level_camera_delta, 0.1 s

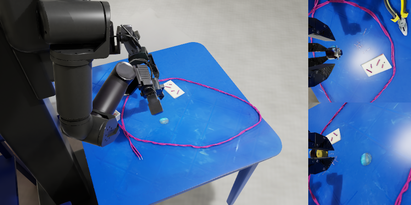R 16 928 795, 22 89 40, -93 32 -20, 15. L -16 882 853, 38 91 -19, 93 -36 11, 54. Camera 1040, 0 77 64, 100 0 0

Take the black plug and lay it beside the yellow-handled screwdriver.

R503500507501497497485 L505503496493491501501
